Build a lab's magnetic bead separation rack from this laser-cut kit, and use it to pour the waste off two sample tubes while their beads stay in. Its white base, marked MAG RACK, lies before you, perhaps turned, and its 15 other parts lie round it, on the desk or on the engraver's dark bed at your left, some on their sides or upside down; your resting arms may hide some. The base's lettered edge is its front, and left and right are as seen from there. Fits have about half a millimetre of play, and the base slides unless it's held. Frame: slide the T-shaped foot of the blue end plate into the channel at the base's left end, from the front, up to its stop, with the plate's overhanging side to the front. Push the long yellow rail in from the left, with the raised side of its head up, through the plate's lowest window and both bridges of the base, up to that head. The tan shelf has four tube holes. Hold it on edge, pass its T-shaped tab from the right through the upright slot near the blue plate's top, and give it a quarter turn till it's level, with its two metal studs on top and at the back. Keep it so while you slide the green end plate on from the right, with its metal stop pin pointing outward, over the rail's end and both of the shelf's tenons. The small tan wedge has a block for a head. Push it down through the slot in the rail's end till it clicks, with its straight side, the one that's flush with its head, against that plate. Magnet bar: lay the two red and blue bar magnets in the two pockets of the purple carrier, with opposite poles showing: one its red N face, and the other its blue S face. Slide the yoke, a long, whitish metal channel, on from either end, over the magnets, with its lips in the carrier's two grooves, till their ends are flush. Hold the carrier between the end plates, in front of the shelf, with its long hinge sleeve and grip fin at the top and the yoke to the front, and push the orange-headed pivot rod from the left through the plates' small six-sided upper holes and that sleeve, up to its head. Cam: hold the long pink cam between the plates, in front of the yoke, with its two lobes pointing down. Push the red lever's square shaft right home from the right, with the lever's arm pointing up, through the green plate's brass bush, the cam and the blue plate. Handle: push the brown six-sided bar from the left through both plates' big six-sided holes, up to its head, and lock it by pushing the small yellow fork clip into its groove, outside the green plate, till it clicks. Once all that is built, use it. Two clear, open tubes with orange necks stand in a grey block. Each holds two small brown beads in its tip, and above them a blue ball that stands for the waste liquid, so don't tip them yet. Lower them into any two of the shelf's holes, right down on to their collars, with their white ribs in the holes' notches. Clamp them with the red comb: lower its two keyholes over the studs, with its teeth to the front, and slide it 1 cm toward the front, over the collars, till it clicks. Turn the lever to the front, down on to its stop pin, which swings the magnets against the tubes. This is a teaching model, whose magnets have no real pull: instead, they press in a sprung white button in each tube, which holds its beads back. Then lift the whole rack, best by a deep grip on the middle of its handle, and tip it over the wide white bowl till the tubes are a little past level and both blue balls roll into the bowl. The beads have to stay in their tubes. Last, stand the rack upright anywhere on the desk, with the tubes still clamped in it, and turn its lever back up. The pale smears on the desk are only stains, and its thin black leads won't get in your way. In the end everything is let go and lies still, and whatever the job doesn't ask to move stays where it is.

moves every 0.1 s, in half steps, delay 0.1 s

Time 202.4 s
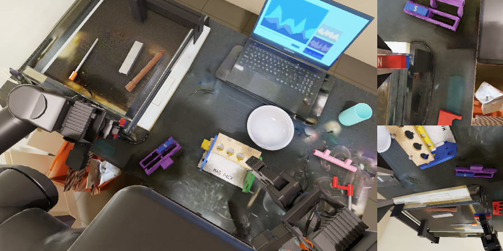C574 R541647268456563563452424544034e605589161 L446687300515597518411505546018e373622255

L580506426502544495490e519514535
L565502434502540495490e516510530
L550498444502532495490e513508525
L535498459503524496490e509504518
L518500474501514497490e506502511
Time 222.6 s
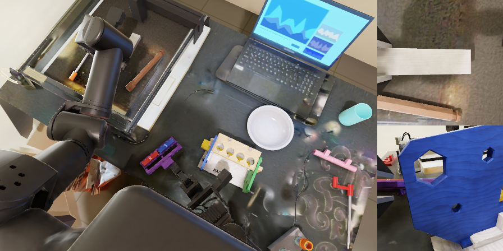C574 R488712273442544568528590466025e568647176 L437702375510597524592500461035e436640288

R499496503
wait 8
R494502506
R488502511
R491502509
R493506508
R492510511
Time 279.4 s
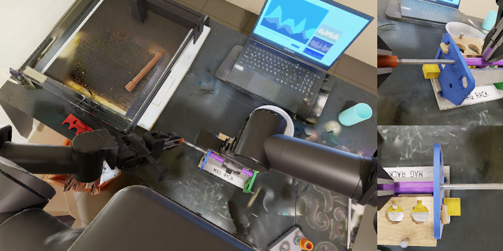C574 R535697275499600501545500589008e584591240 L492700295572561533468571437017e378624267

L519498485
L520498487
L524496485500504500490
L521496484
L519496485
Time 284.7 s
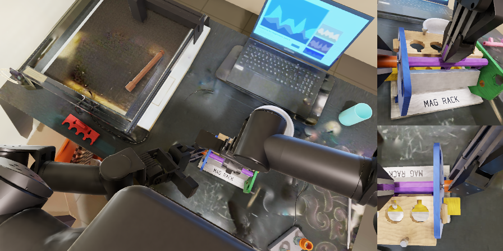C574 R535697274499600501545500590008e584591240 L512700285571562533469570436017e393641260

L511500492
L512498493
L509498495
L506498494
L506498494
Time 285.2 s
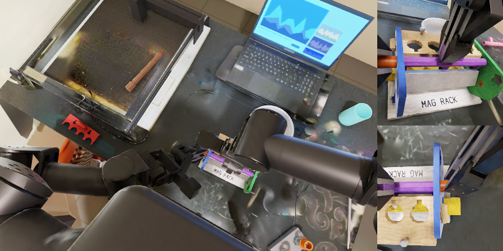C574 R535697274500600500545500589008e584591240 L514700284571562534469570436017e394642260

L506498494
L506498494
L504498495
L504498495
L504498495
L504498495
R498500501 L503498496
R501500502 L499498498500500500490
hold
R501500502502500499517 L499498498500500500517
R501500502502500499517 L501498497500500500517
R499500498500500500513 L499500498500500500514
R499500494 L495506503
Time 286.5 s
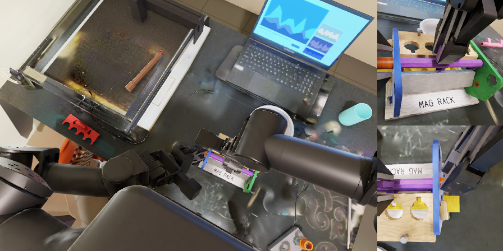C574 R535697276500600502545498589021e584591240 L514699284571562533469570436028e394642260

R501500493 L496506505
R501502493 L496506505
R500502491 L496506505
R500502491 L494506506
R500502491 L494506506
R500502491 L496504505
R500502491 L496504505
R500502491 L496504505
R498502492 L497502504
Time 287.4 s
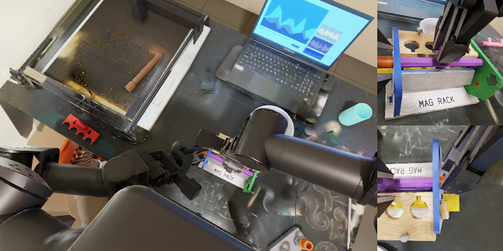C574 R535697276500600502545498589023e584591240 L514700284571562533469570436032e394642260

R499500494
hold
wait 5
R501462502
R502424504502500499500
R530408518506500499512
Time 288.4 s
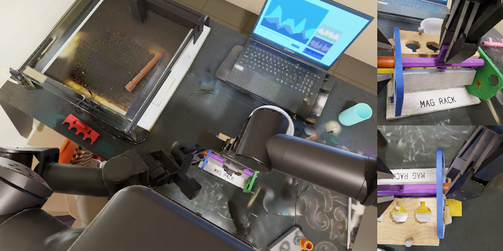C574 R535693274500600500545500589023e585589239 L514700284571562533469570436032e394642260

R559414521504500500512
R576416519504502498508
R575416517
R573418518
R575416517
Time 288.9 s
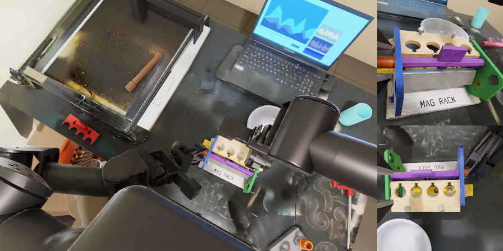C574 R550672277499600501545499589035e593572230 L514700284571562533469570436032e394642260

R575416517
R575416517
R545450512
R517482507
hold
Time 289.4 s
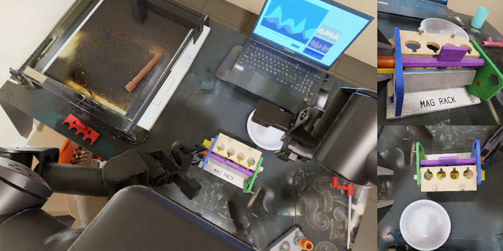C574 R564655279500600502545498589035e598559220 L514700284571562533469570436032e394642260

hold
hold
R500500509e499502503
R504506529505498502500e499512507
R510514558509500504500e500526513
R520522576512502505500e501540520
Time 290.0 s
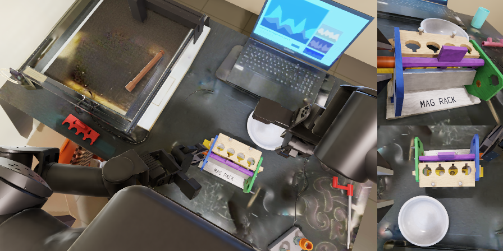C574 R565655282500600504544496590035e598560220 L514700284571562533469570436032e394642260

R528530591514502504500e499554523
R540540597514502504500e498566526
R552552593513502502500e495576525
R569566579508502498500e493584522
R582582561504502495500e490590519
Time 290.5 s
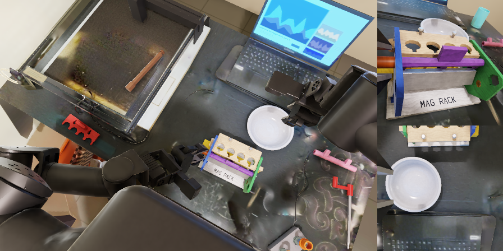C574 R577663308499598518544484588035e597576225 L514700284571562533469570436032e394642260

R592598537500504491500e487594514
R600610508493504488500e483596507
R599620477486504487500e480594501
R599624447479504486500e478590496
R591622424476504485500e477584492
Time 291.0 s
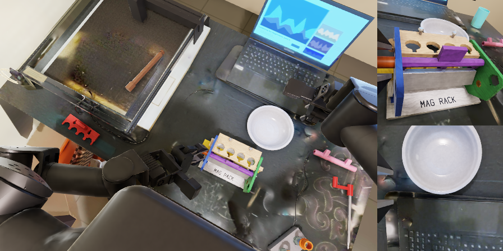C574 R602687313511598514543483589035e593598228 L514700284571562533469570436032e394642260

R579616410475504486500e477576487
R566602404474502489500e477566487
R551584409475502491500e480552488
R536562427480502492500e484540491
R517538455489502497500e490524494
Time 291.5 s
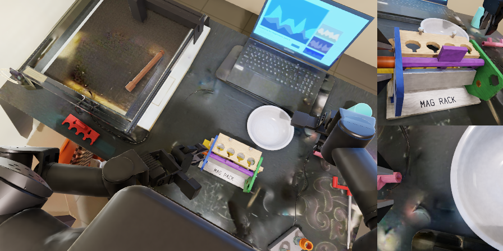C574 R621711292523597493542497591035e589613225 L514700284571562533469570436032e394642260

R503518480e495510498
R500504496
hold
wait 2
L476480490
L455462479
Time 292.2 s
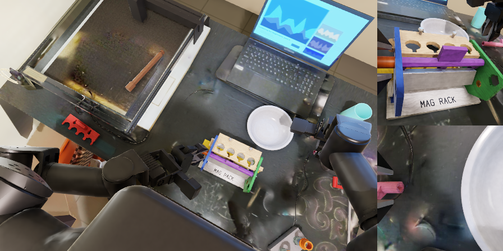C574 R623714288523597489543500590035e588616224 L513699284571562534469570436032e393641260

L450454483
L456454494497500504500
L464454513
L470454520497500504500
L482474517
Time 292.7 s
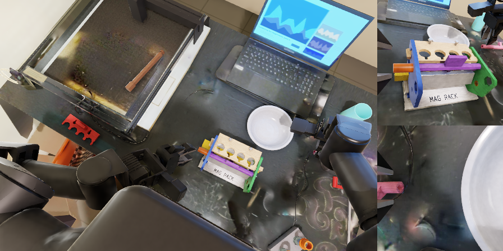C574 R623714288523597489543500590035e588616224 L503689282570564533468569435032e384634261

L497488506
hold
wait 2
R504508498
R505514497
R504520498
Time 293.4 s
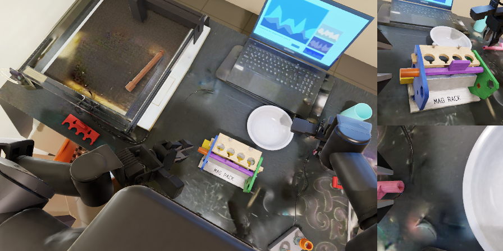C574 R623715288524597490543499590035e587616225 L501686284569565532467568434032e382631263

R504520498
R503518496
R503516496
R501512497
R500510500
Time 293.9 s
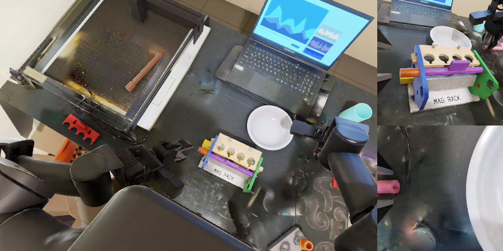C574 R624719287524597489543499590035e584619227 L501686284569565532467568434032e382631263

R502510499
R500512500
R501512497
R499506498498500501465
R499502498498500501465
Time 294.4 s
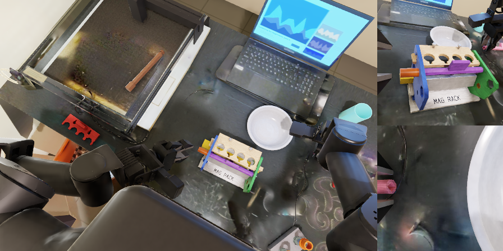C574 R625722287523597489543500590029e581620229 L501686284569565532467568434032e382631263

R498500501500500500478
R498500501500500500482
R498500501500500500482
R500500500500500500482
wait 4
R498470501 L525466514497494486506
R498440501 L551434527494488472506
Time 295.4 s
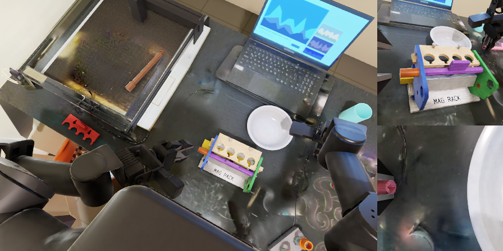C574 R625722287524597489543500590019e580620229 L501686284569565532467568434032e382631263

R503412505505500513490 L566416535495486464500
R501402506509502529490 L565416533493486465500
R508394507511506533490 L566414535493486465500
R506392508510506531490 L567414537495484464500
R505434509507504517490 L545440526496490475500
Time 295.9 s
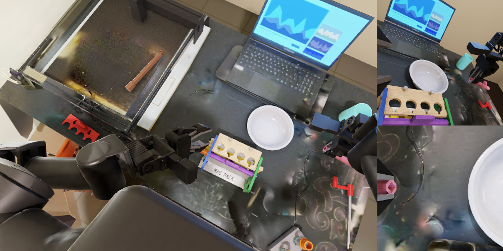C574 R624703286506599491545505589019e595609218 L516668292580547537494568427038e389638260

R506476508 L524470512498496488500
L512484510501496493500
L513486507499496494500
L510488506499498494500
L508490507
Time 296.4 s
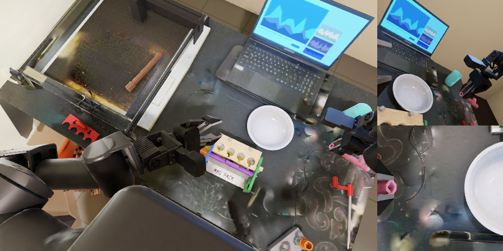C574 R624695287499600494546506588019e598606216 L523658295584537541507566426038e394643258

L508492507500498496500
L509492504
L506492503500498496500
L506492503
L506494503498498496500
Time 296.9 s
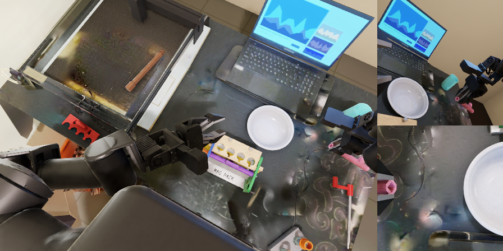C574 R624695287499600494546506589019e598606216 L525656297584534542510566425038e396644257

L506494503
L505494504501498497500
L506492503500498496500
L506492503
L506494503500498496500
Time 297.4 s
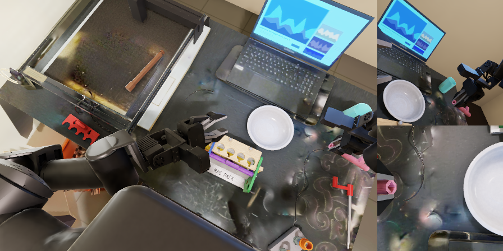C574 R624695287499600494546506589019e598606216 L526654297585532542513565425038e397645257

L506494503
L506494503
L505496504499498498500
L503498501
hold
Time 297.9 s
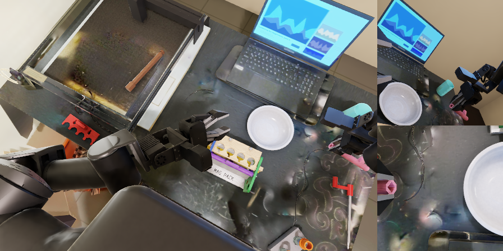C574 R624695287499600494546506589019e598606215 L527653298585530543515564425038e399646257

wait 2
R484502504508498507490e506504486
R445504516527500526490e516512453
R413486528550504543490e525520414
R410442534566508547490e529518387
R427396532568510543490e525506380
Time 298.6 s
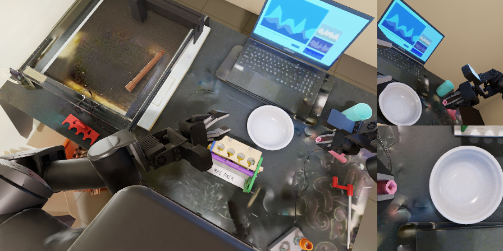C574 R610691293477595522547491588019e601608205 L527653298585530543516564425038e399646256

R455378522558510533490e517494396
R480410509537508519490e509492432
R493464499514504506490e504496469
R497496495
R500502496
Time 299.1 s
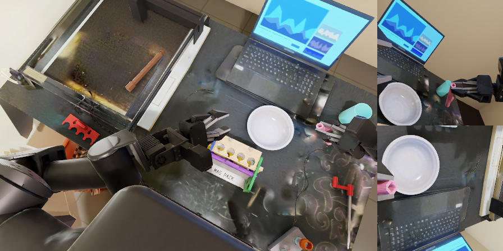C574 R602671298462575555556472578019e604608187 L527653298585530543516564425038e399646256

hold
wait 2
R487500505500500504490e497506504
R446498522503500519490e490524512
R389492539507498539490e479548520
R347484545509498559490e465570523
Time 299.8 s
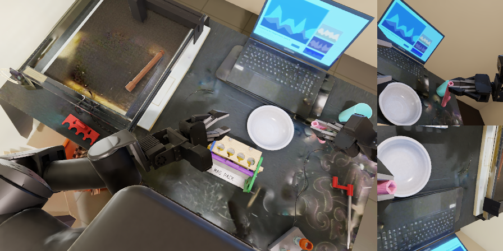C574 R594670301456570556559476577019e602611188 L527653298585530544516564425038e399646256

R328470544509502572490e450588520
R331452536510504583490e433600511
R352438524509508590490e419604500
R390434511507512594490e408600488
R433434497505514590490e402590477
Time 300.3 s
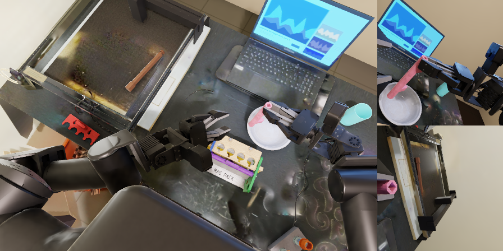C574 R558659310426526562566510574019e590631192 L527653298585530543516564425038e399646256

R475444486505518581490e404574469
R502456483505518570490e414558466
R515478481503516553490e430540471
R514490484501510531490e456522481
R507498492499504512490e481508490
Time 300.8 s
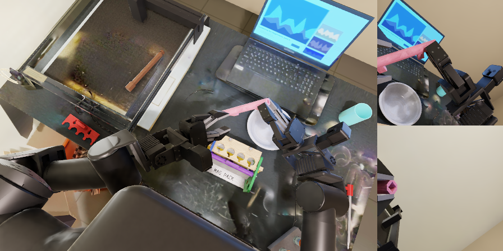C574 R551645308437473573555551566019e568648185 L527653298585530543516564425038e399646256

hold
hold
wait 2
L508500502500498496500e504504495
L524500507496494484500e518512486
L538502512491488471500e530520475
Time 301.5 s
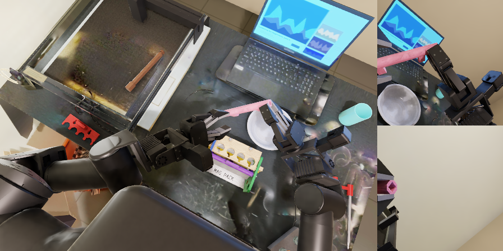C574 R552645307439471574554553566019e566649184 L529652298585527545519564425038e400647255

L538504521488480465500e538524469
L530508523488478468500e538522469
L517506516491484478500e527514479
L505504509494494494500e510506490
hold
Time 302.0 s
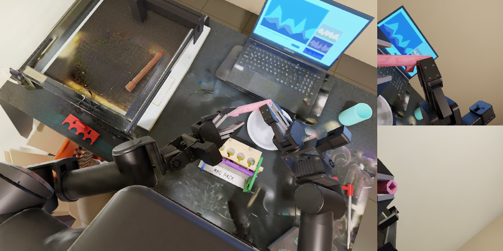C574 R552645307439471574554553566019e566649184 L536653302583511555544550425038e407651250

hold
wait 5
L504500503
L506502503499502498500
L506502508
L506502508
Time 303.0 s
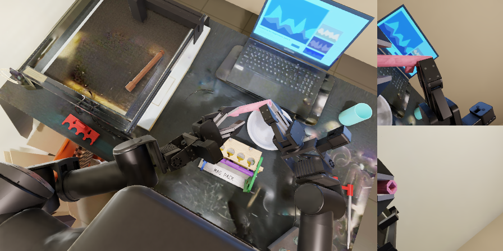C574 R552645307439471574554553566019e566649184 L536653303583511555543549424038e408651250

L506500506499502498500
L507500505
L508500507
L509500504
L509500504
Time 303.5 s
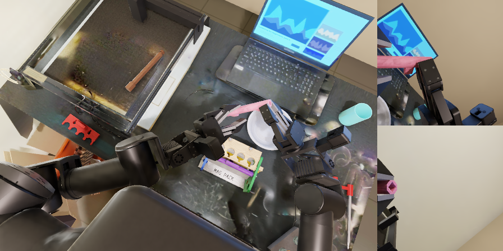C574 R552645307439471574554553566019e566649184 L538653305583511554543548424038e409652251

L509502504
L509502504
L511502503
L510502502
L510502502
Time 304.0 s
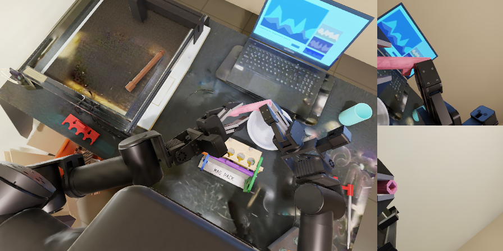C574 R552645307439471574554553566019e566649184 L540653306583510554543549424038e411652251

L509504504
L509502504
L508500502
L508500502
L508504502
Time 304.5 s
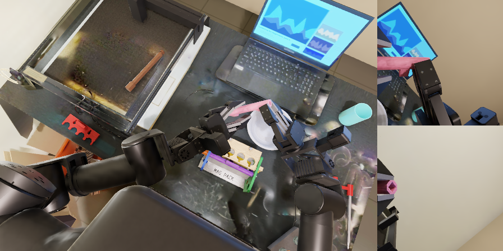C574 R552645307439471574554553566019e566649184 L541654307583510554543549424038e413653252

L507502501
L505500497498500501462
L504502498498500501462
L503498496499500498474
L502498499501500497482
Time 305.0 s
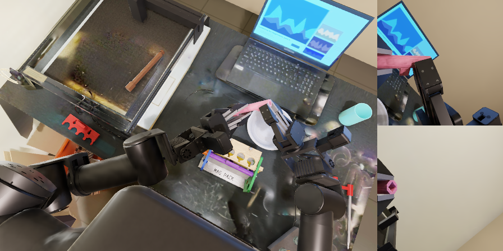C574 R552645307439471574554552566019e566649184 L542654307583512554543548424019e414653252

L502498499501500497482
L502498499500500500482
hold
hold
hold
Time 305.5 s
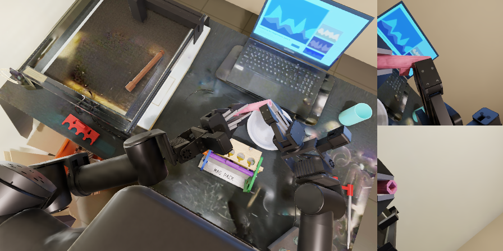C574 R552645307439471574554553566019e566649184 L542654307583511555543548424019e414653252

hold
R500500500500500500518
R500500500500500500518
R500500500500500500515
hold
hold
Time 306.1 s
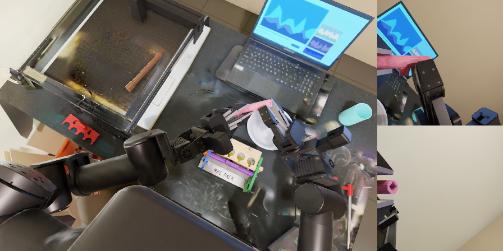C574 R552645307439471574554552566035e566649184 L542654307583511554543548424019e414653252

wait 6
R516508480
R531516461
R545524456493494488519
R547526457487484475519
R551522464486482469512
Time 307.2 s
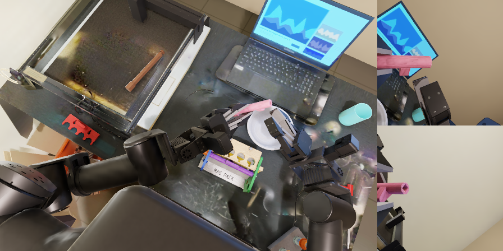C574 R556647301436473572553552567042e569647180 L542654307583511554543548424019e414653252

R548520470488482468500
R541522474486482469500
R542524477486484469500
R541524478486484469500
R539524479486482469500
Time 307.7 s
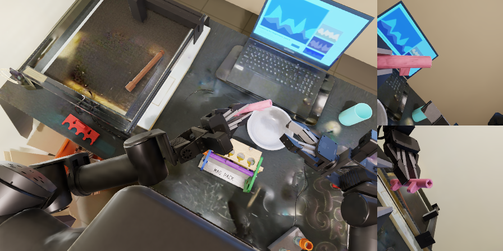C574 R568654292420505560555545570054e585636180 L542654307583511554543548424019e414653252

R537524480486482469500
R538524482486484469500
R537524480488484468500
R535524481488484468500
R536524483488484468500
